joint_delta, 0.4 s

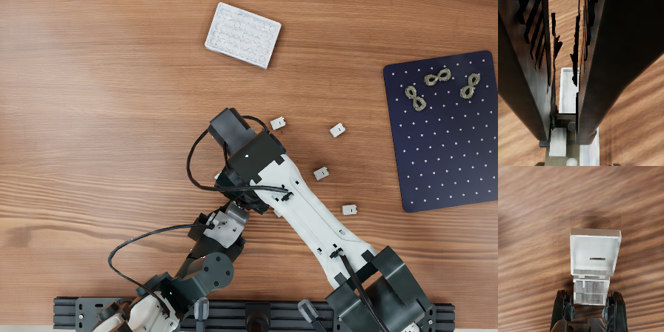R joints 42 124 89 -64 -23 69, 234 43 43, -36 22 -91, -49 -87 -2, 10. L joints -55 94 5 51 -18 -16, 208 51 16, 69 -41 -60, -50 -86 1, 15. Camera 294 17 894, 0 1 -100, 2 -100 -1

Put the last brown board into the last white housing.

R499498482506499513496 L501497498489502499490
